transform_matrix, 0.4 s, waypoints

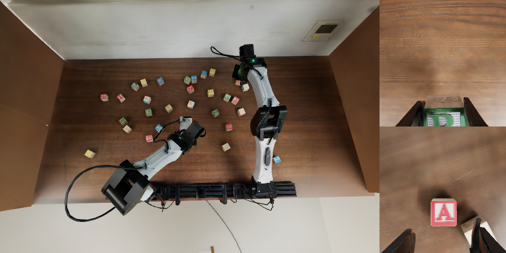R 578 -230 84, 38 -11 -92, -26 -96 1, 47. L 269 65 60, 45 -2 -89, 2 -100 3, 30. Camera 38 53 933, 30 0 -95, -1 -100 0
right matrix: 0.887 -0.262 0.379 0.578 -0.239 -0.965 -0.109 -0.230 0.395 0.007 -0.919 0.084; gripper: 0.047
left matrix: 0.891 0.018 0.454 0.269 0.029 -0.999 -0.018 0.065 0.454 0.029 -0.891 0.060; gripper: 0.030

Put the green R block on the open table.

right matrix: 0.887 -0.262 0.380 0.578 -0.238 -0.965 -0.108 -0.230 0.394 0.005 -0.919 0.084
left matrix: 0.913 0.009 0.407 0.259 0.005 -1.000 0.013 0.075 0.408 -0.010 -0.913 0.029; gripper: 0.000
